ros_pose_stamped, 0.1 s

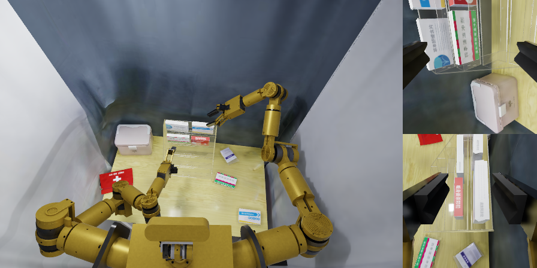R 601 -101 432, 9 65 -75, 99 -9 5, 49. L 435 84 336, 80 -14 -58, -57 14 -81, 90. Camera -111 -49 1466, 52 -1 -86, 1 -100 2
right_pose: {position: {x: 0.6005, y: -0.1006, z: 0.4321}, orientation: {x: -0.685, y: -0.639, z: -0.273, w: 0.220}}
right_gripper: {position: 0.0488}
left_pose: {position: {x: 0.4348, y: 0.0840, z: 0.3358}, orientation: {x: -0.559, y: 0.692, z: -0.345, w: 0.299}}
left_gripper: {position: 0.0902}

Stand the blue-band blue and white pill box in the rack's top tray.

right_pose: {position: {x: 0.5997, y: -0.1007, z: 0.4354}, orientation: {x: -0.683, y: -0.641, z: -0.273, w: 0.220}}
right_gripper: {position: 0.0495}
left_pose: {position: {x: 0.4349, y: 0.0840, z: 0.3358}, orientation: {x: -0.560, y: 0.692, z: -0.345, w: 0.298}}
left_gripper: {position: 0.0906}
